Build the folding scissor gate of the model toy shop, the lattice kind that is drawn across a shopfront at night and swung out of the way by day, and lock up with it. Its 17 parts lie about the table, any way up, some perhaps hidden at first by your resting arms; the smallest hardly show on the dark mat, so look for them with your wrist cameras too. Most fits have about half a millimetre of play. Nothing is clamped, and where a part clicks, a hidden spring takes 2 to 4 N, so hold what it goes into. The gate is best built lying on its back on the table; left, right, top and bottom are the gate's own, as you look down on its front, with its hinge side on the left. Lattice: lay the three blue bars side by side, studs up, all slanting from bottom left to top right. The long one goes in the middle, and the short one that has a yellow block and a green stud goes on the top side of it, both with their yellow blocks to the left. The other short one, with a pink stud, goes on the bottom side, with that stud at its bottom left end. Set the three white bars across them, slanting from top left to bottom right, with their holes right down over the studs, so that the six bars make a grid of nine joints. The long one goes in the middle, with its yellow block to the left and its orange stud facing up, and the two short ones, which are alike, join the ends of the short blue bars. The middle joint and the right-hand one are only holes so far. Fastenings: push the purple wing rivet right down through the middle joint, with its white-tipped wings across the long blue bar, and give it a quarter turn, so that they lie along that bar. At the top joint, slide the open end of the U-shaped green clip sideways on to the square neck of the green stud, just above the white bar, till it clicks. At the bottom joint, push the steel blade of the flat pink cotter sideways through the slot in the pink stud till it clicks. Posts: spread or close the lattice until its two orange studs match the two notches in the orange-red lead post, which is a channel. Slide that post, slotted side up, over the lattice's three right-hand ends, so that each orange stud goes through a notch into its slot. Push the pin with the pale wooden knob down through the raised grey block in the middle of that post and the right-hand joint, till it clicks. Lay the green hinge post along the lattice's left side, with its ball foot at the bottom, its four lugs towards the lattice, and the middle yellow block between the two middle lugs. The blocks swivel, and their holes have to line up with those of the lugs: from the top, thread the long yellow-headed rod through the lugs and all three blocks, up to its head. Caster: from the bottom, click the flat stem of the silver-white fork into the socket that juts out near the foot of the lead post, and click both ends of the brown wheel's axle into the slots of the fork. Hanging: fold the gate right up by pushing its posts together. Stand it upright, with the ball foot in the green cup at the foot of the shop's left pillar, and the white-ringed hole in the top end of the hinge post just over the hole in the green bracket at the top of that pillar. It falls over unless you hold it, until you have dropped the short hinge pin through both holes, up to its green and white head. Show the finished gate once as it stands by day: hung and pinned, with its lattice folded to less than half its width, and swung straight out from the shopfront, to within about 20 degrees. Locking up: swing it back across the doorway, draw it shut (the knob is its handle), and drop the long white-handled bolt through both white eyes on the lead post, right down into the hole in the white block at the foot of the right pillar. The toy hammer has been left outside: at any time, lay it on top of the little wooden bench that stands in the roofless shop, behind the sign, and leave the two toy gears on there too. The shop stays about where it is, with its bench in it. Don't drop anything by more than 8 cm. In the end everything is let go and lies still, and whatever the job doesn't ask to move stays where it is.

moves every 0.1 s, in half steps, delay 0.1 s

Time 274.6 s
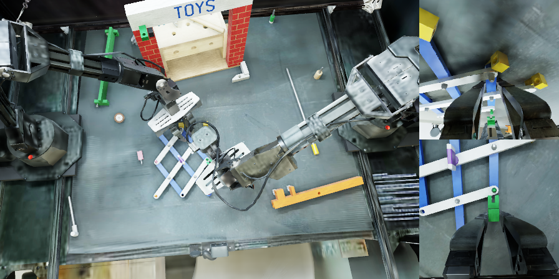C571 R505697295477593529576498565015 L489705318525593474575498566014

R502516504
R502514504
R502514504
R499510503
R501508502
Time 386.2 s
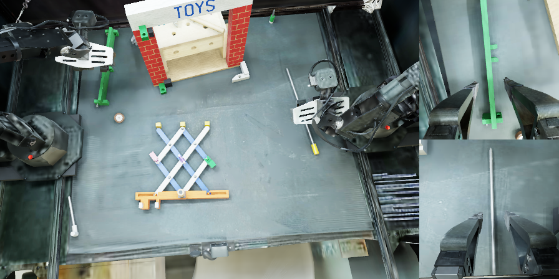C571 R571695347488573568598498520029 L422691371503593535600498496034

L499502519
L502500512
L505500509
L505500509
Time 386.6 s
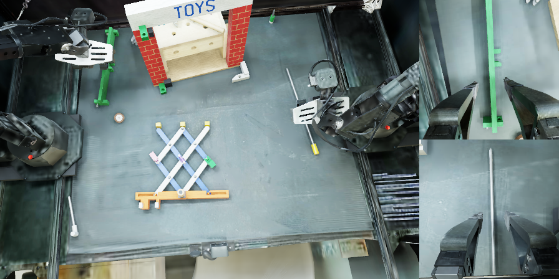C571 R571695347488573568598497520029 L422691372502594535600498499034

L505500509
L505500509
L501500506
L501500506
hold
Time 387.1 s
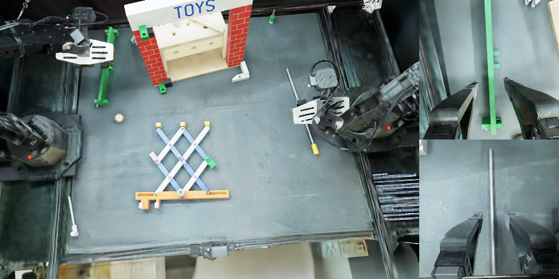C571 R571695347488573568598497520029 L422691373502593535600498499034

hold
hold
hold
L502512499
L504524498
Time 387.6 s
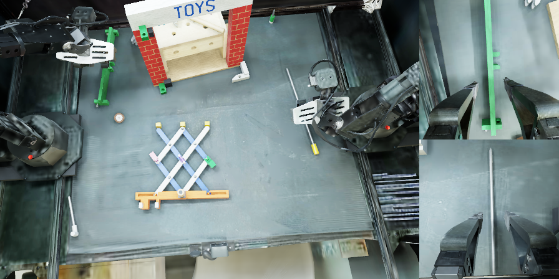C571 R571695347488573568598497520029 L422692373503593536600498499034

L502526495
L497528490
L495528487
L495526487
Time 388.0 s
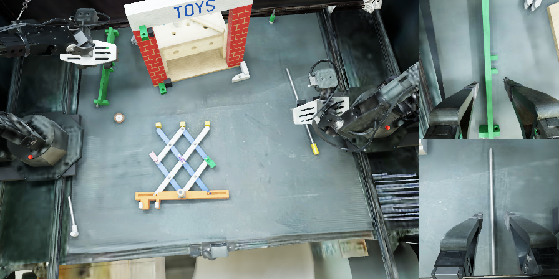C571 R571695347488573568598497520029 L423695375503593537600497500034

L495526487
L495526487
L496526488
L494522488
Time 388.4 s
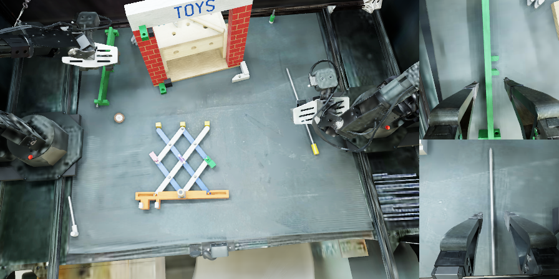C571 R571695347488573568598497520029 L423698375503593537600497500034

L494516488
L494510488
L494508488
L494508488
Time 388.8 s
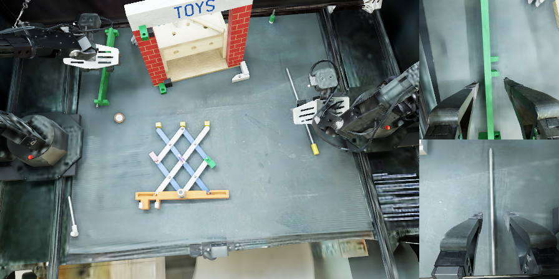C571 R571695347488573568598497520029 L423699374503593537600497499034

L496506488
L499504494
L500502496500502500466
L501500497500502500466
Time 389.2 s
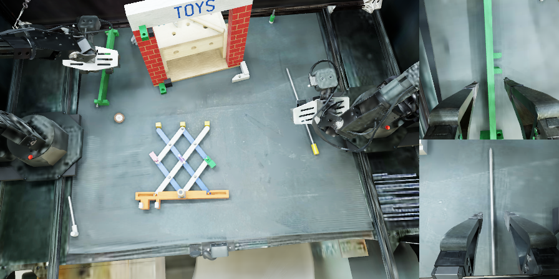C571 R571695347488573568598497520029 L422700373502593536600498499021

L502500499500502500479
L500500500500500500492
L500498500500500500492
L500498500500500500492
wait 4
L500476500
L500452500
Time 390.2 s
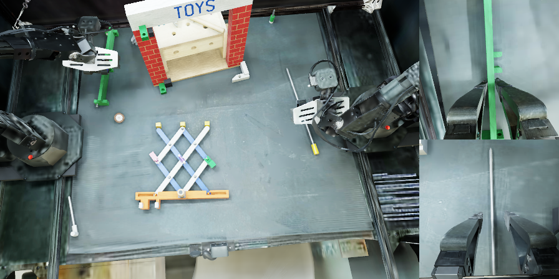C571 R571695347488573568598497520029 L422699372502594535600498499009

L519430472503496496492
L541420445504492495492
L548434428503498496492
L538452426
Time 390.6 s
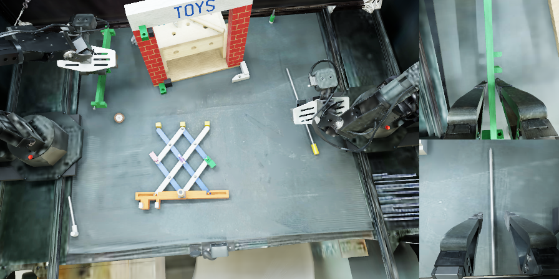C571 R571695347488573568598497520029 L426689363501594535600498501009

L528464429
L518478457
L514486454503502501492
L512490444504502498492
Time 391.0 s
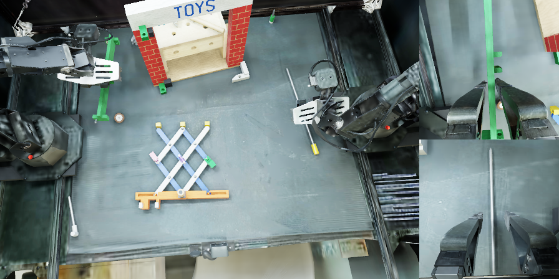C571 R571695347488573568598497520029 L430684353502594535600497501009

L516492426503506501492
L508496451
L506496452
L508494442503500501492
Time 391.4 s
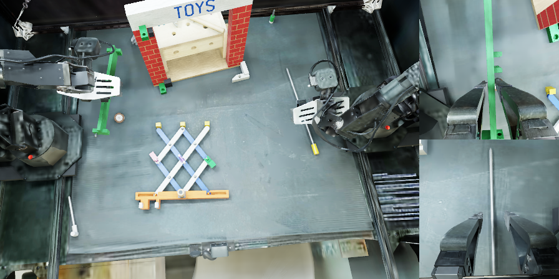C571 R571695347488573568598497520029 L432683342503594535600497499009

L513492426503506501492
L510496450503506501492
L509494452
L513492443502500499492
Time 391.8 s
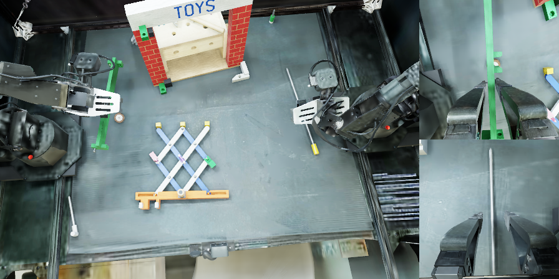C571 R571695347488573568598497520029 L434683331504594535600497497009

L519492425500506500492
L518492448
L524492456500512500492
L531492456502518499492
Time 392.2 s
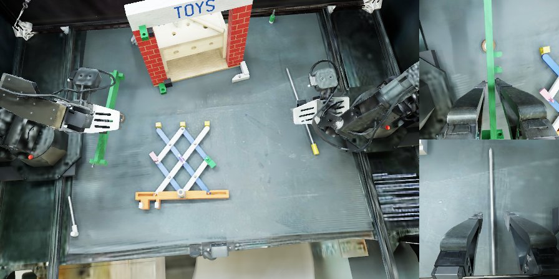C571 R571695347488573568598497520029 L435682320505594534600498492009

L537494458502530499492
L538496469502538499492
L538496482502542499492
L540496486501544497492
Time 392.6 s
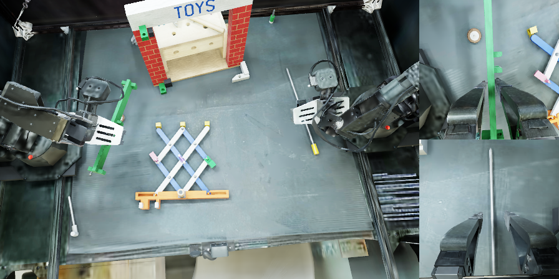C571 R571695347488573568598497520029 L440682313512594533596498471009

L543496491501544497492
L545496495501542497492
L546494501501542497492
L549494508501542497492
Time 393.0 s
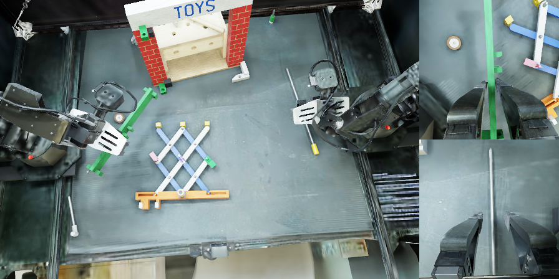C571 R571695347488573568598497520029 L446682310521594528583498444009

L557494522501540497492
L560496532501538497492
L561496538501538497492
L560494541498538496492
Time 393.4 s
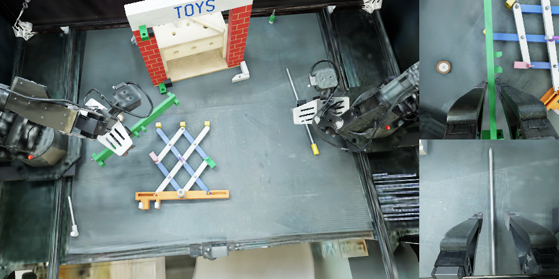C571 R571695347488573568598497520029 L454682313527594521564499423009

L561496543498538496492
L559498544498538496492
L560502545498538496492
L562504549498538496492
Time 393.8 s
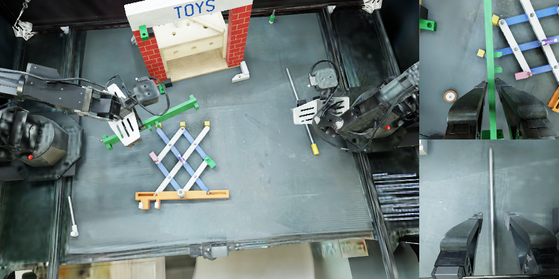C571 R571695347488573568598497520029 L461682319531594512540499408009

L564512557498538496492
L566518562499538494492
L549510547499520494492
L543510543497516495492
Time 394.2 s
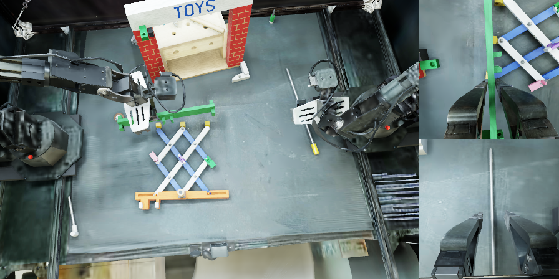C571 R571695347488573568598497520029 L469686327534594504517498402009

L544512540498522496492
L544514545500522496492
L531506533500510496492
L524508519499502494492
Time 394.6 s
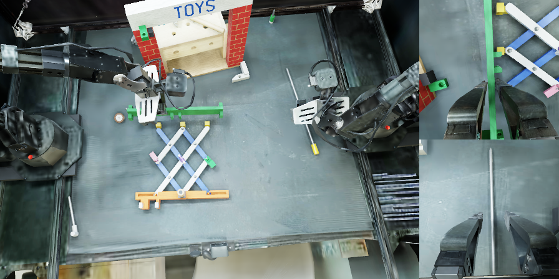C571 R571695347488573568598497520029 L473690331533594499503498400009

L521512514
L518516513500500496492
L514510513
L509510513
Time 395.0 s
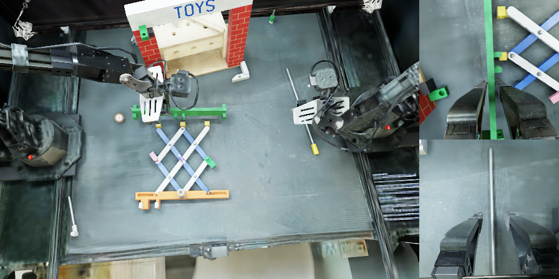C571 R571695347488573568598497520029 L475693331534594498501497400009

L508508511
L506512512
L506510511
L501512511
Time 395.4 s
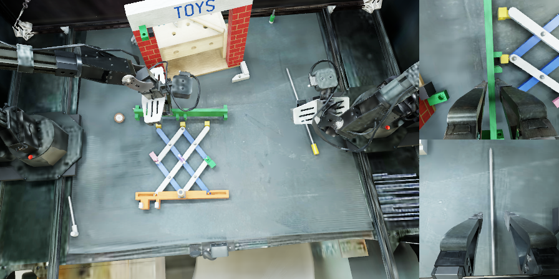C571 R571695347488573568598497520029 L476694332535594498501498400009

L500514509
L500510509
L500506509
L500500509
